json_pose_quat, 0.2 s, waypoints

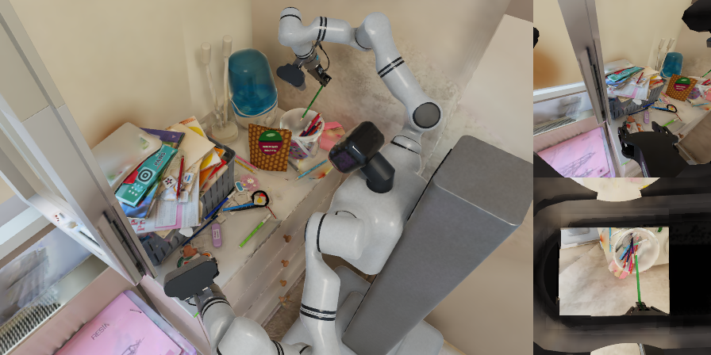R 355 -321 279, -8 -54 -84, 99 -17 1, 5. L 237 414 234, 74 -32 -60, -40 -92 -1, 66. Camera -132 602 1049, 39 -49 -78, -78 -62 0
{"right": {"position": [0.355, -0.321, 0.279], "rotation": [0.188, 0.732, 0.618, -0.216], "gripper": 0.005}, "left": {"position": [0.237, 0.414, 0.234], "rotation": [0.088, 0.875, -0.184, 0.439], "gripper": 0.066}}

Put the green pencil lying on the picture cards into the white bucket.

{"right": {"position": [0.358, -0.310, 0.247], "rotation": [0.205, 0.720, 0.618, -0.242], "gripper": 0.000}}
